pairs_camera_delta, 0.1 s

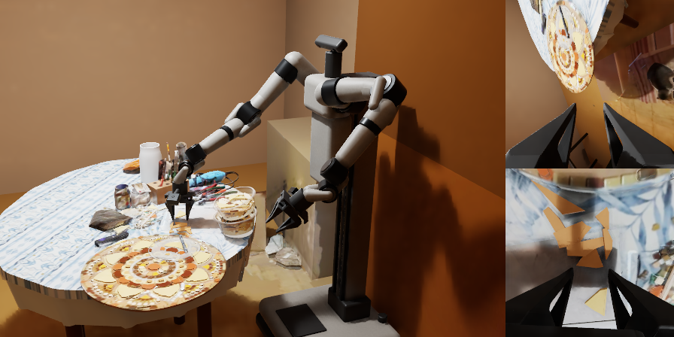R -270 181 1966, -2 98 19, -99 -4 12, 51. L 63 165 1555, -70 65 30, 71 68 18, 40. Camera 870, 0 -94 -34

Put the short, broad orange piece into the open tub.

R: position x=+1 y=+6 z=-1 rotation rx=+0.1 ry=+0.1 rz=-0.2 grip=+1 | L: rotation rx=+0.0 ry=+0.0 rz=+0.1 grip=+1
